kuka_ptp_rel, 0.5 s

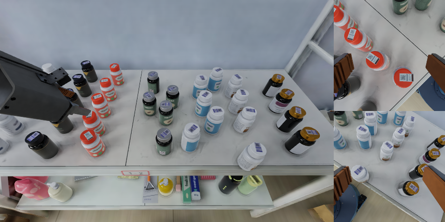R joints 74 15 -118 112 90 15, 372 -310 261, 64 27 -72, 53 -83 16, 68. L joints -60 42 -115 -109 79 -26, 445 215 189, 46 -30 -83, -69 -72 -12, 68. Base. Head 0 49. Camera 185 1 453, 66 0 -75, 1 -100 0

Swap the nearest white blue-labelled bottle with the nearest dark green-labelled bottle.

R: PTP_REL {A1 -3.84, A2 4.30, A3 1.01, A4 0.16, A5 -3.75, A6 0.03}
L: PTP_REL {A1 1.69, A2 3.48, A3 0.62, A4 0.32, A5 -3.16, A6 -0.60}
SET_base({forward 0.3, left 0.2, turn_left -0.01})
